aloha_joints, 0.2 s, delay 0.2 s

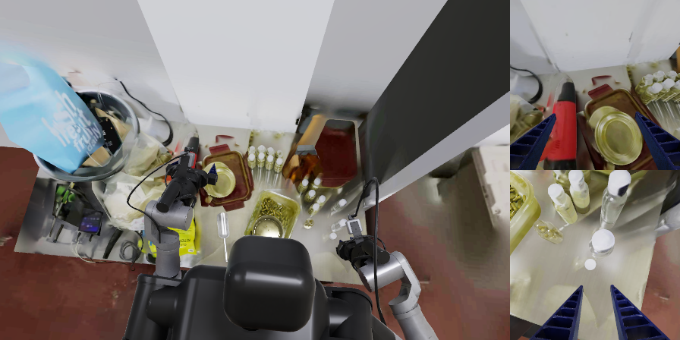R joints 31 -57 -13 -147 -50 69 -78, 230 -312 121, 43 15 -89, 33 -95 0, 37. L joints -8 8 8 -138 14 83 92, 439 222 212, 81 -11 -57, -14 -99 0, 103. Camera 72 4 1293, 31 2 -95, 9 -100 1
[-0.137, 0.147, 0.132, -2.410, 0.245, 1.457, 1.607, 1.00, 0.539, -0.997, -0.228, -2.566, -0.874, 1.208, -1.369, 0.36]

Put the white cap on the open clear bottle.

[-0.137, 0.147, 0.132, -2.410, 0.245, 1.457, 1.607, 1.00, 0.359, -1.053, -0.176, -2.520, -0.913, 1.351, -1.236, 0.36]
